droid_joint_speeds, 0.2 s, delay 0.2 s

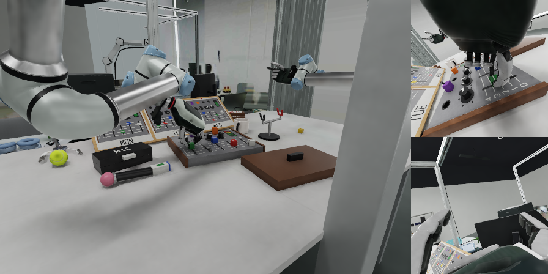R joints 85 -81 83 -190 -81 5, 771 -800 395, 59 71 37, 80 -53 -27, 94, tips 37 78 213, 34 190 206, 11 102 144, -14 105 142, -31 108 141. L joints -39 -132 -98 25 140 150, 444 80 60, 17 -4 -98, -21 -98 0, 23, tips -29 100 210, -31 137 211, -14 98 148, 10 103 143, 26 109 141. Camera -361 557 398, 78 -54 -31, -57 -82 0

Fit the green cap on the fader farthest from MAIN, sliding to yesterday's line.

[0.00, 0.00, 0.00, 0.00, 0.00, 0.00, 0.00, 0.000, 0.000, 0.000, 0.000, 0.000, 0.000, 0.000, 0.000, 0.000, 0.000, 0.000, 0.000, 0.000, 0.000, 0.000, 0.06, 0.07, -0.13, 0.08, -0.05, 0.03, 1.00, 0.000, 0.000, 0.000, 0.000, 0.000, 0.000, 0.000, 0.000, 0.000, 0.000, 0.000, 0.000, 0.000, 0.000, 0.000]
